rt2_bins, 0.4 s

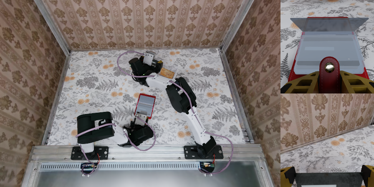R 531 -59 135, 84 -51 -21, -51 -86 5, 84. L 199 18 18, 89 -20 -42, -24 -97 -3, 21. Camera -166 -1 954, 49 3 -87, 0 -100 -3

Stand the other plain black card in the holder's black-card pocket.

0 128 129 117 128 128 128 43 128 128 128 128 128 128 255
